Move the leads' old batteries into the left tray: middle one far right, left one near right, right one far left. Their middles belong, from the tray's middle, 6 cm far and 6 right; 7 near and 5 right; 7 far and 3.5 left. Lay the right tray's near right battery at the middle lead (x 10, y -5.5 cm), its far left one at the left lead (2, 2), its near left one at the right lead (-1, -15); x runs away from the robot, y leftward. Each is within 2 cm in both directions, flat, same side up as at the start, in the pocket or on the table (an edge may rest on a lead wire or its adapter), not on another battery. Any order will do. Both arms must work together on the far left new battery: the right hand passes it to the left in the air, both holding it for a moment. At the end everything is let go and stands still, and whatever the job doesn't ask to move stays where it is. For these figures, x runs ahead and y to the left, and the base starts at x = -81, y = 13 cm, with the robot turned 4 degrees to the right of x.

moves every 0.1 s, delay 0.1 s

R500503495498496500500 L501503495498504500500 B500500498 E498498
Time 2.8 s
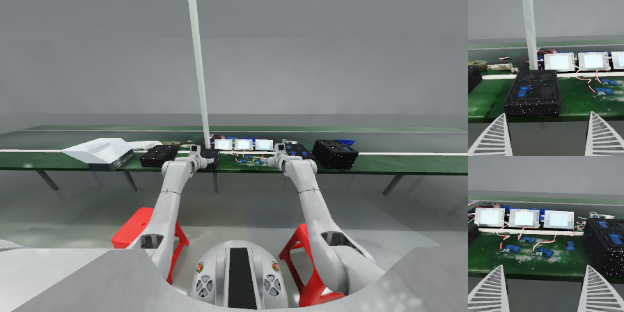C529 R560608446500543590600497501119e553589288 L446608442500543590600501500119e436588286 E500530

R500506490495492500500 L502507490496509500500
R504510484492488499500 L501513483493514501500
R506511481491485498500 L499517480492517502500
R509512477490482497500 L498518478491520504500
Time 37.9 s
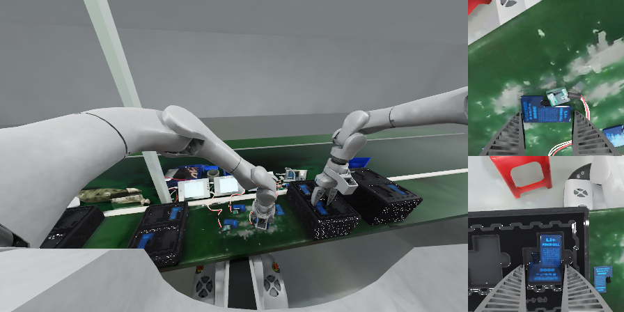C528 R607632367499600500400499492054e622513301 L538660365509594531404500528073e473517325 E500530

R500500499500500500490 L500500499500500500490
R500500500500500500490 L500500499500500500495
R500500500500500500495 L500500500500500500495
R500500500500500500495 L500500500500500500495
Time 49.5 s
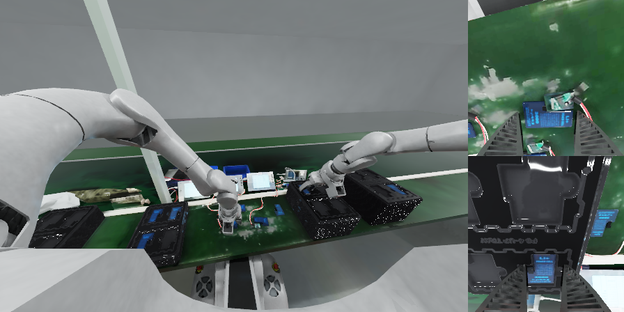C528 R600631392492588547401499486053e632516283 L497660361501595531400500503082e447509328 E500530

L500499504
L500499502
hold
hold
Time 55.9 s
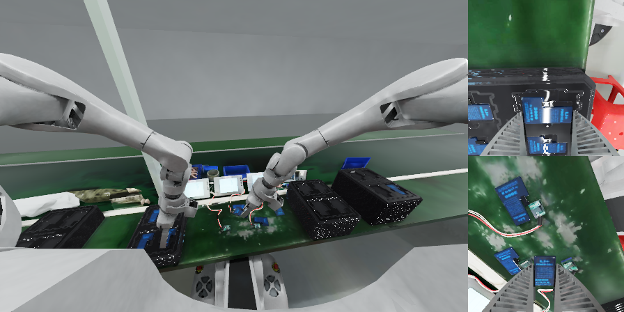C528 R511644362464592515461500408030e602513320 L428642334468595494517500401071e418495317 E500530

L499503501e516489503
L500503500e520486504
L502498509
L501498507
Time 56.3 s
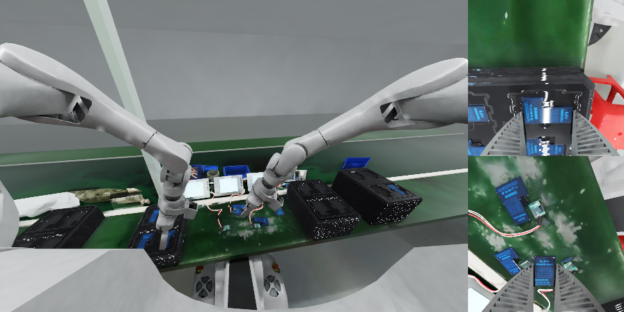C528 R511644362464592515461500408030e602513320 L427643333468594494517499401071e422493318 E500530

hold
hold
hold
L500500501501500500514
L500500500501500500508
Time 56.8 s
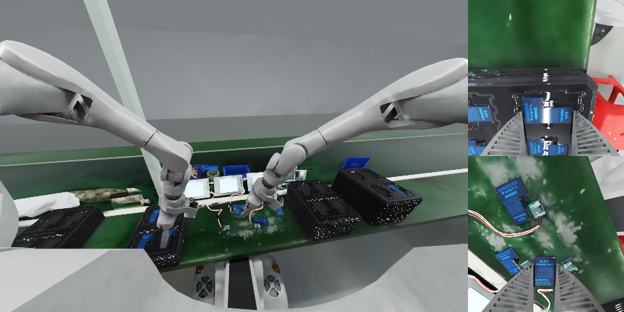C528 R511644362464592515461500408030e602513320 L427643334468595495517500401072e423492318 E500530

hold
hold
hold
hold
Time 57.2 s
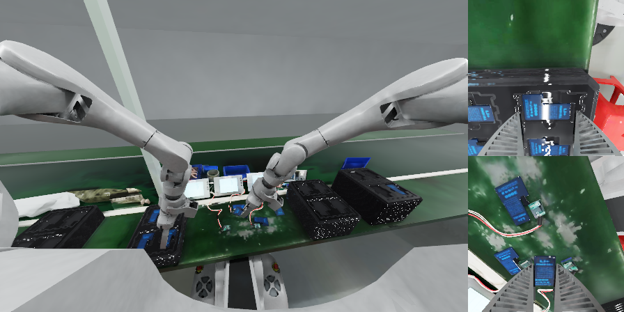C528 R511644362464592515461500408030e602513320 L427643334468595495517501401079e422492318 E500530

L500494500
L499488500
L507482504500502498500
L513480507501504496500e508473491
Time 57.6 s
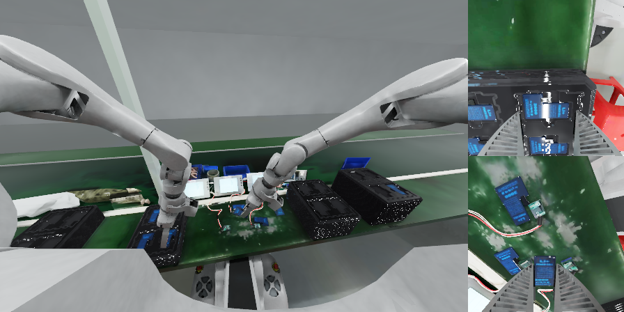C528 R511644362464592515461500408030e602513320 L429640334469595495516500401079e422490317 E500530

L529482517502508493500e511473491
L546482524502510490500
L556486527501512488495
L561489528501513487495
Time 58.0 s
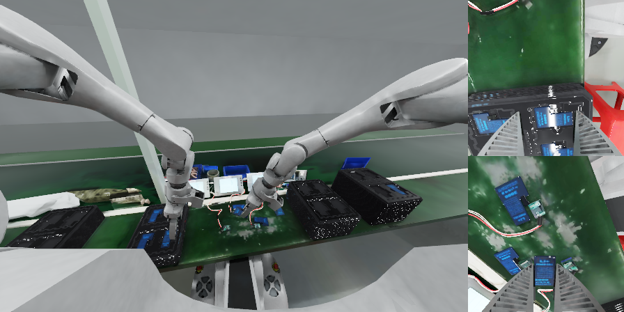C528 R511644362464592515461500408030e602513320 L441634340479598499506500400078e425482314 E500530

L563492530500513486493
L562495529499513486495e504506505
L563498529499513487495e505513509
L562502525497512487500
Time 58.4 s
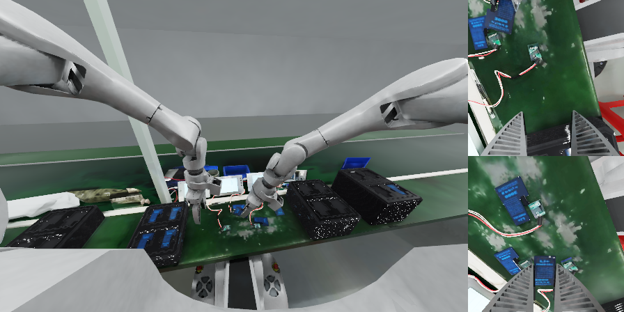C528 R511644362464592515461500408030e602513320 L466630353497600502487501401069e428481315 E500530

L562505524496513487500
L562506525496513487500
L555510521496511489500
L546513517497510491500
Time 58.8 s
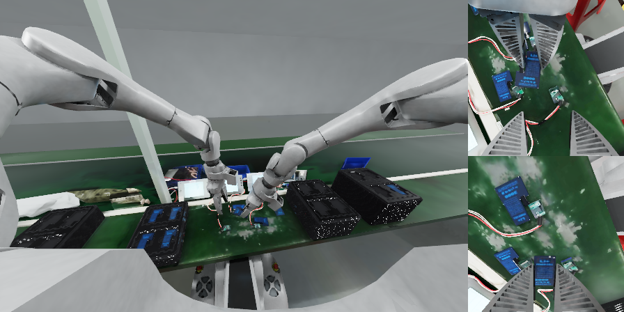C528 R511644362464592515461500408030e602513320 L490630364515599496471501404068e433488321 E500530

L533515511497508493500e511530513
L524516506497506495500e507528510
L512516501498503497500
L506513499498503498500
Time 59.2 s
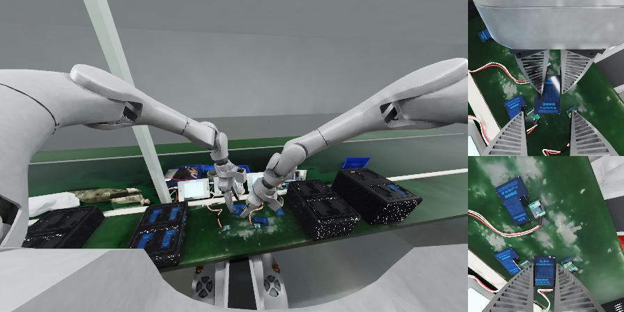C528 R511644362464592515461500408030e602513320 L502635369523597492462501407068e438498325 E500530

L503506499
L502503499
L501501499
hold
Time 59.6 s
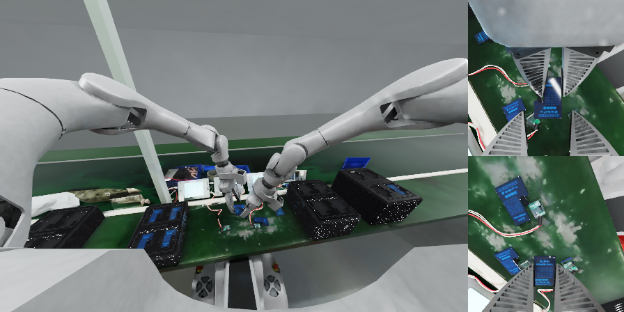C528 R511644362464592515461500408030e602513320 L503637369524596490461500408068e439501326 E500530

hold
L502503498
L503505498
L503505499
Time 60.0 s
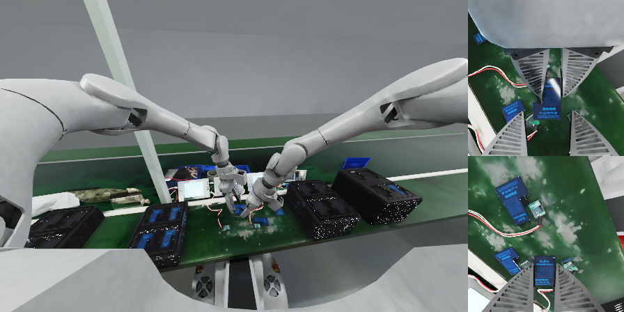C528 R511644362464592515461500408030e602513320 L504637369524596490460500408068e439501326 E500530

L503505500
L502506500
L502506500
L501506501
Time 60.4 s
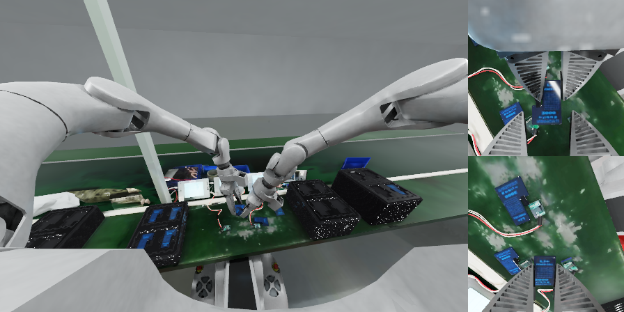C528 R511644362464592515461500408030e602513320 L505639368524596489460500408068e440503327 E500530

L500507501
L500507501
L500506501
L500506501
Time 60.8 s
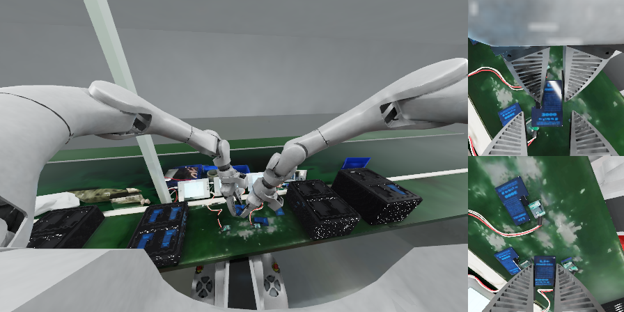C528 R511644362464592515461500408030e602513320 L505642368524596490460500408068e441504327 E500530

L500505501
L500504500
L499502501
L499501501
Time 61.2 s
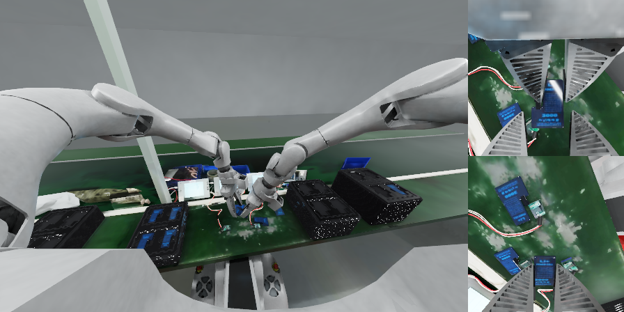C528 R511644362464592515461500408030e602513320 L505643368524596490460500408068e441505327 E500530

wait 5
L500501500
hold
L500501500500500499495
L500501500500500499495
L499500500500500500490
L500500500500500500490
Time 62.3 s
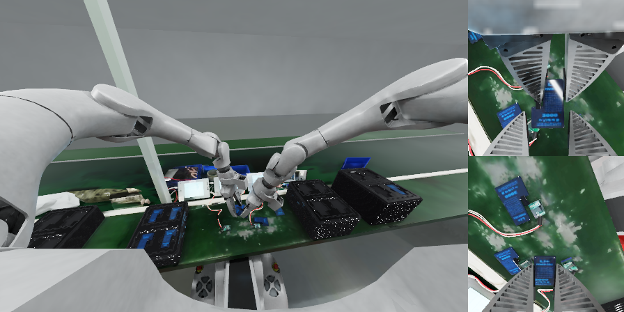C528 R511644362464592515461500408030e602513320 L505643368525596490460501408061e441506327 E500530

L500500500500500500490
L500500500500500500490
L500500500500500500490
L500500500500500500490
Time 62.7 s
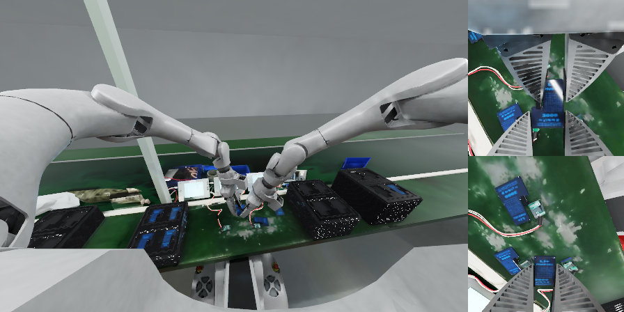C528 R511644362464592515461500408030e602513320 L505643368525596490460501408048e441506327 E500530

L500500500500500500495
L500500500500500500495
L500500500500500500495
L500500500500500500505
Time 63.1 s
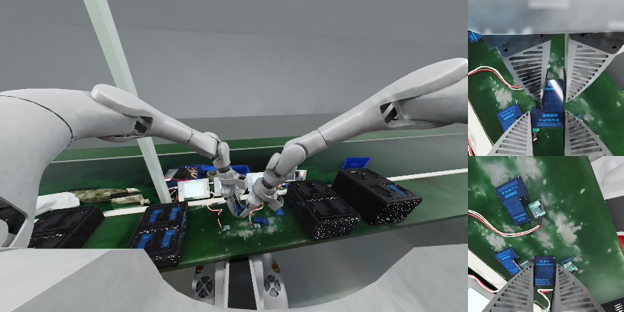C528 R511644362464592515461500408030e602513320 L505643368525596490460501408048e441506327 E500530

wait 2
R500500500500500500521
R500500500500500500521
R500500500500500500515
hold
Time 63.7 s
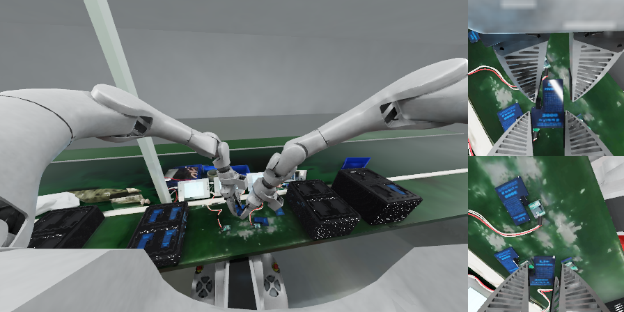C528 R511644362464592515461500408048e602513320 L505643369525596490460501408048e441506327 E500530

hold
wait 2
R502493499
R505487498
R507487498500501500500
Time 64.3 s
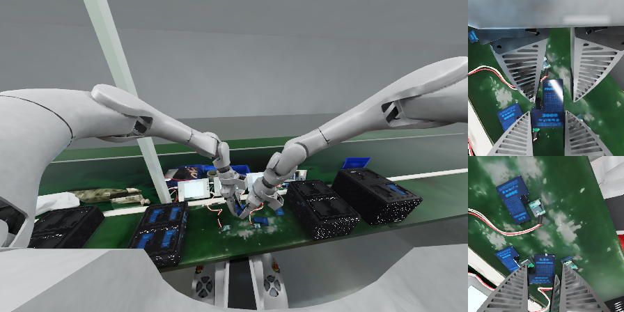C528 R511642362463592516461500408050e603513320 L505643369525596490460501408048e441506327 E500530

R507491497499502500500
R510491498499504499500 L499500499501506502500
R513489499499505499500 L498500498502511504500
R517488501499505499500 L499499497504518505500
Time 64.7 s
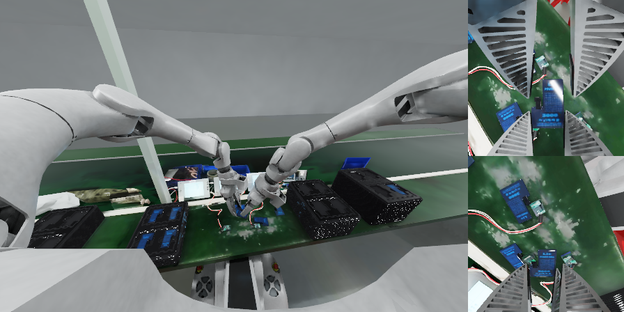C528 R513637362463592516458499409050e605510318 L505644368523597489455501411048e442506328 E500530

R519488503499506499500 L500498498505523506500
R520488504500506498500 L500498498506528507500
R520489505500506498500 L500499498507531507500
R520490505499506499500 L500499497507532505500
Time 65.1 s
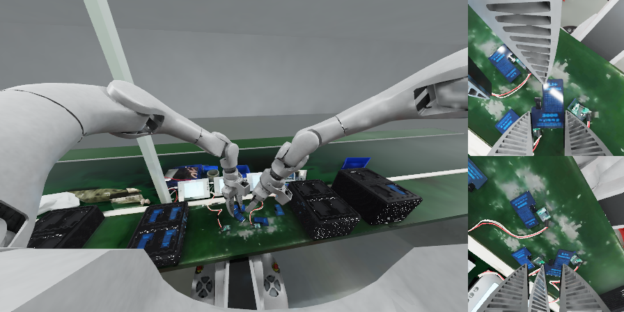C528 R519632364466592519451500413050e609507314 L504645367510599491428501431048e449504328 E500530

R521491506499506499500 L500499496506532504500e507496499
R521491506499506499500 L500500496506533502500e503498499
R521491506499507499500 L500503493505532501500
R521492506499507499500 L499503493503532501500
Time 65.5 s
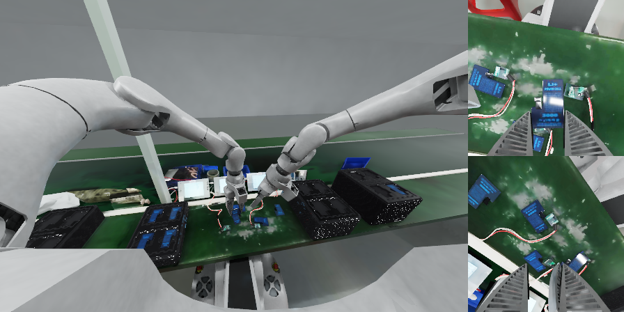C528 R526628366468592521444499417050e613505311 L503645366502600499405501470048e453503327 E500530

R521493507499506499500 L501502495503533501500
R521493508499506499500 L500503497502533500500
R521493507499507499500 L500503496501533500500
R521493507499507499500 L498503497500532500500
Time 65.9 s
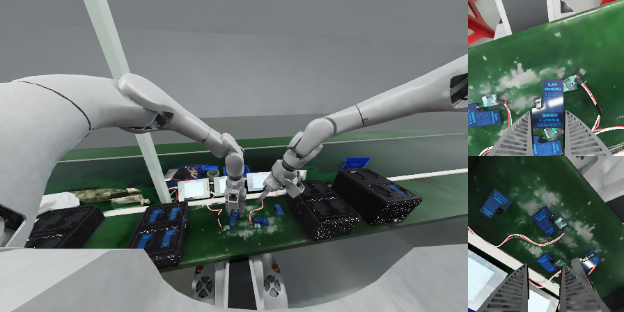C528 R533625369470593523437499422050e615503308 L503647364501600502401501517048e456502327 E500530

R522494508499506499500 L499504496499532501500e507507501
R522494509499506499500 L498506496498532502500e510511501
R521494507499506499500 L499509493496532502500
R521494507499506499500 L499509494495532503500
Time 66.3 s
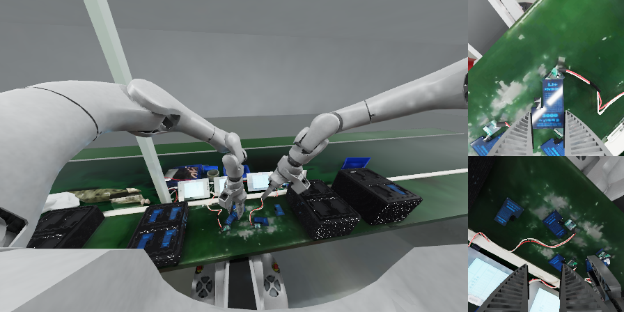C528 R541622373473593525431499428050e617503305 L502649363501600501420500560048e460505327 E500530

R521494507499507499500 L500508494495532504500
R521495508499507499500e506504494 L500509494496531506500
R522495508499506499500e506504494 L501509494496531507500
R519497506499506499500 L501508495497528507500
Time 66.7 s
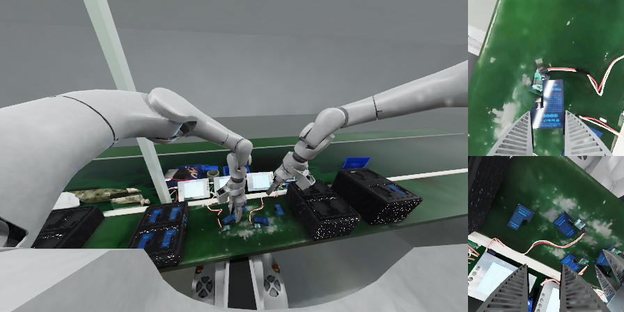C528 R548620377476593527425500434050e619503303 L501652362494600497455500589048e470508326 E500530

R516497504499505500500 L503507496498524506500
R513498503499504500500 L507505499499518504500
R511499502499503499500 L510503501499513502500
R508500500 L509502502500509500500e504505499
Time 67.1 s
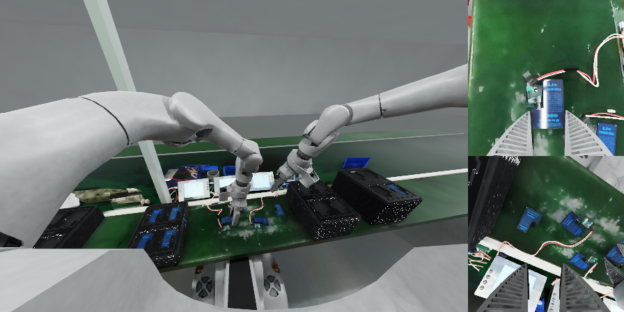C528 R553618380477593528421499438050e620503302 L498655360482598496483501599048e479511322 E500530

R506500499 L508502502500506500500e498504501
R504500498 L503503497
R503501498 L499501497
R503501498
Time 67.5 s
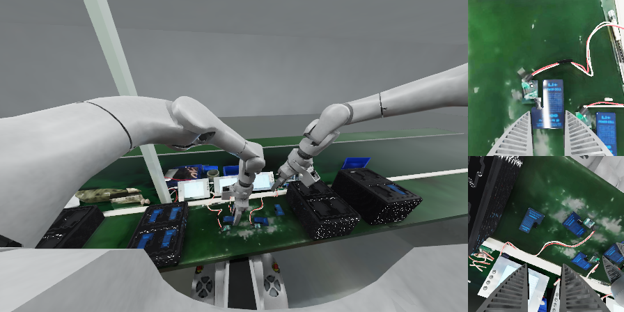C528 R554618380478594528421500439050e620503302 L501656361482598498490500600048e481512322 E500530

R503501498
R503501498
R501501498
hold
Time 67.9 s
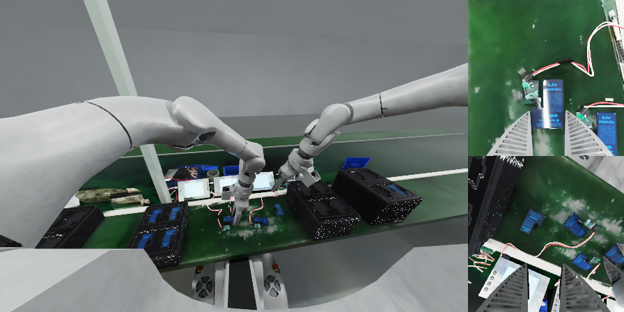C528 R555618380479594528421500439050e620503302 L501656361482598498490501600048e481513322 E500530

hold
L500503500
L500505500
L500506500
L499506500
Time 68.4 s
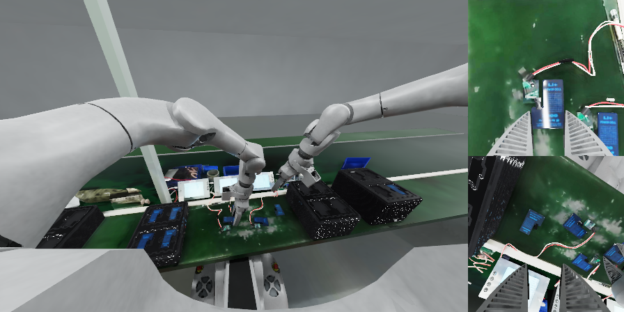C528 R555618380479594527421500439050e620503302 L501657361482598497490501599048e481513322 E500530

L500507500e494508503
L501506501e494508504
L497506498
L498504499
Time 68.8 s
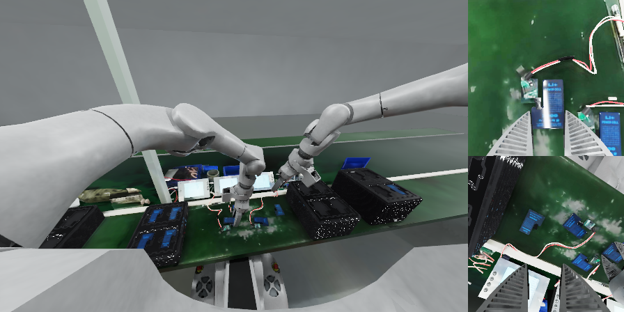C528 R555618380479594527421500439050e620503302 L501659361482598498490501600048e480516323 E500530

L499503500
L499502501
hold
hold
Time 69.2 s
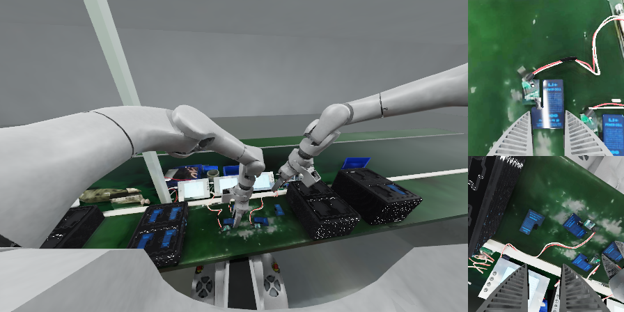C528 R555618380479594527421500439050e620503302 L501659361482598497490501600048e479516323 E500530

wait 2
L500500501500500499514
L500500501500500499510
L501500500500501500506
L503500500
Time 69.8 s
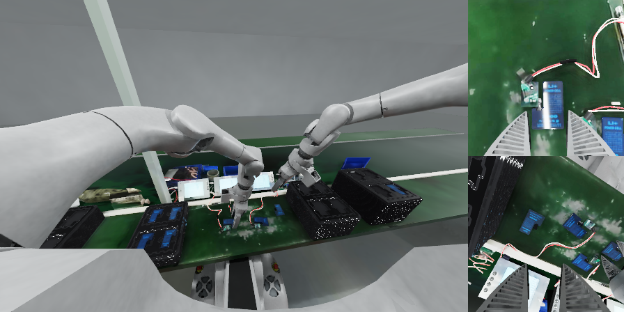C528 R555618380479594527421500439050e620503302 L500660361482598497490501599057e479516323 E500530

L502500500
hold
L501494500
L501488500
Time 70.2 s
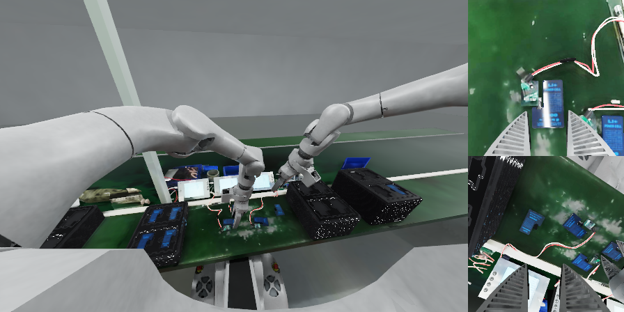C528 R555618380479594527421500439050e620503302 L500659361482598497490501600057e479516323 E500530

L500481500500498497500
L498477499500496496500
L491469499501493495500
L486462497502491494500
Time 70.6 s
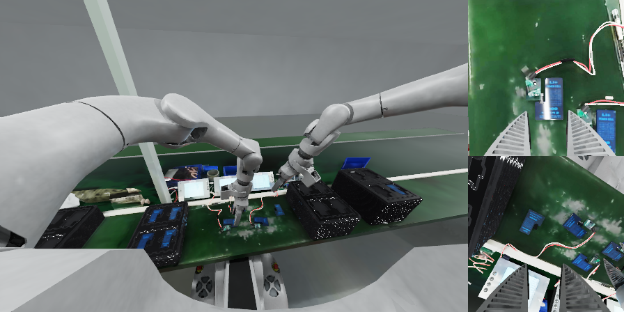C528 R555618380479594527421500439050e620503302 L502652360487599497488501599057e472509325 E500530

L479462495502491494500
L476465494502492494500
L478474494501494495500
L482481495501495496500
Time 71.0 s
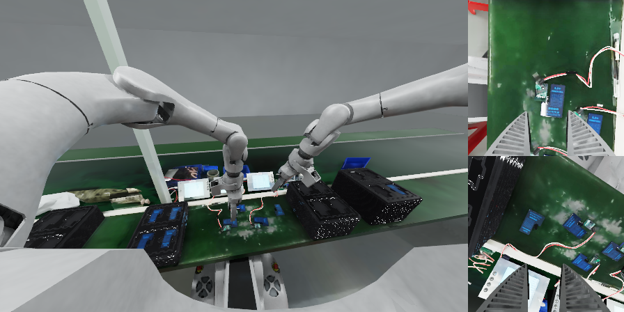C528 R555618380479594527421500439050e620503302 L496639357497600499477500597057e455497326 E500530

L489488497501497498500e485484495
L495492498500498498500e494487495
L502494502
L503497500
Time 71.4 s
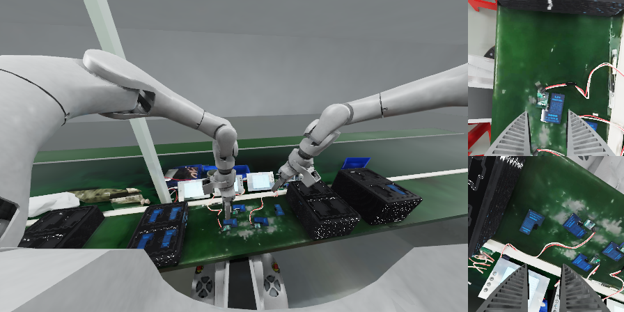C528 R555618380479594527421500439050e620503302 L491635356499600499473500596057e447492324 E500530

L503499499
L503500499
L503500499
L503499499
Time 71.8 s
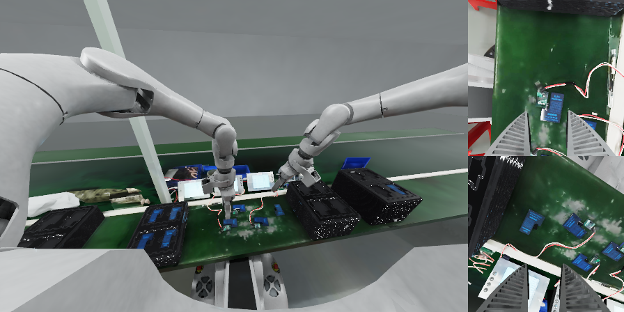C528 R555618380479594527421500439050e620503302 L491635356500600500473500596057e447492324 E500530

L502499499
hold
hold
hold
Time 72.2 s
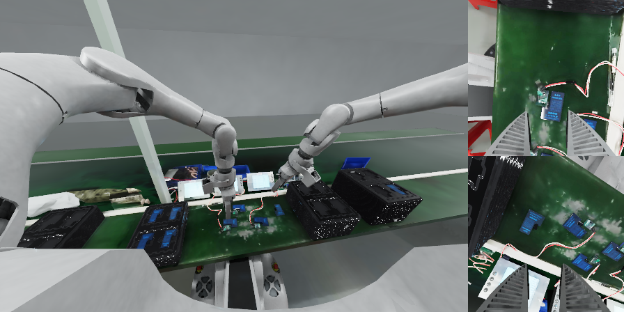C528 R555618380479594527421500439050e620503302 L492635356500600500473501596057e447491324 E500530

hold
hold
hold
hold
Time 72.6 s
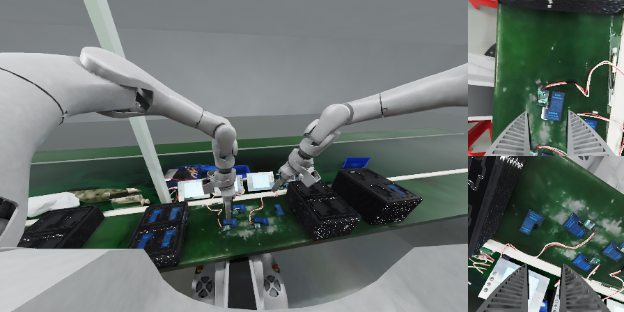C528 R555618380479594527421500439050e620503302 L492635356500600499473501596057e447491324 E500530

hold
hold
hold
hold
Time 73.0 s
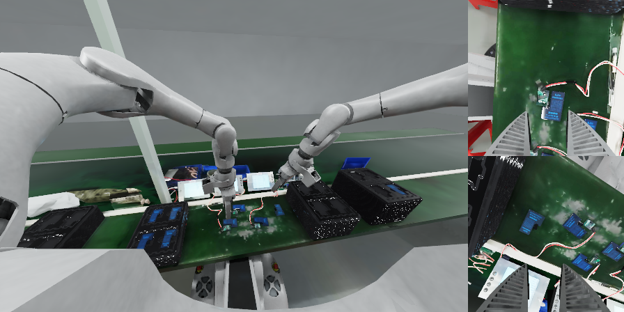C528 R555618380479594527421500439050e620503302 L492635356500600499473501596057e447491324 E500530

hold
hold
hold
hold
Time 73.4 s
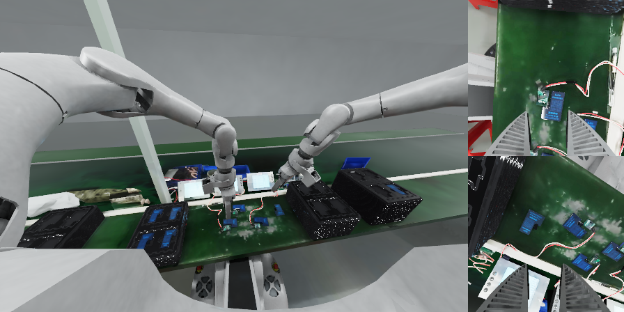C528 R555618380479594527421500439050e620503302 L492635356500600499473501596057e447491324 E500530

done
